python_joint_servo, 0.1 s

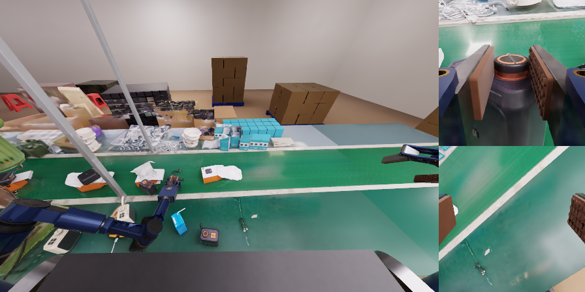R joints 99 -44 -150 -58 -146 -84, 248 -512 493, 57 -3 -82, -53 -78 -34, 75. L joints 57 64 -90 39 82 -124, 519 282 105, 95 7 -29, 5 -100 -7, 25. Torso joints 119. Base. Camera 19 1 760, 79 -1 -62, -1 -100 0
right.servo_j([1.724, -0.772, -2.621, -1.006, -2.541, -1.465])
right.gripper.move(0.075)
left.servo_j([0.996, 1.121, -1.564, 0.675, 1.429, -2.166])
left.gripper.move(0.025)
torso.move(0.119)
base.move(0.000, 0.000, 0.000)

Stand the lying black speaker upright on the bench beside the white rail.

left.servo_j([1.005, 1.127, -1.554, 0.693, 1.434, -2.175])
left.gripper.move(0.045)
base.move(0.000, 0.000, 0.001)
